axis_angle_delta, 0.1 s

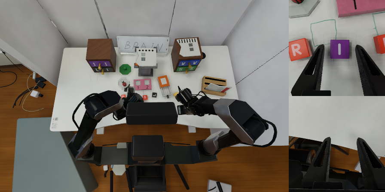R 192 -218 107, 19 2 -98, 7 -100 -1, 42. L 296 77 31, 64 -9 -76, -13 -99 1, 50. Camera -10 8 983, 32 0 -95, -2 -100 0

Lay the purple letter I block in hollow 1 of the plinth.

right position: 0.0 0.0 0.0; gripper: 4.2
left position: 0.0 0.0 -1.0; rotation: 0.83 0.55 0.03 0.2; gripper: 5.0
